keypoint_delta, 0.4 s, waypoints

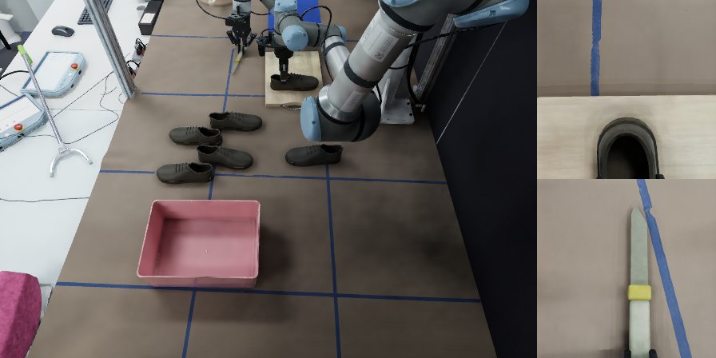R -127 1016 1410, -6 97 -25, -97 1 25, 18. L 54 969 1170, 0 100 0, 0 0 100, 45. Camera 1031, 0 82 57, 100 1 0

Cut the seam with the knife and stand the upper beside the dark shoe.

R500482500484500504517500495 L500500500500500460500500541
